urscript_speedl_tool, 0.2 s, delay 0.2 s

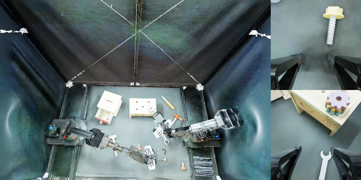R 174 1116 257, -40 80 44, 77 3 64, 64. L 164 1230 51, 47 88 9, 19 0 -98, 40. Camera 1242, 2 90 44, 100 -2 0

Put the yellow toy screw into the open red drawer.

speedl(in_tool([0.000, 0.000, 0.000, 0.00, 0.00, 0.00]), a=5) # right
rq_move(0) # right
speedl(in_tool([0.022, 0.021, 0.005, -0.03, 0.15, 0.06]), a=5) # left
rq_move(87) # left
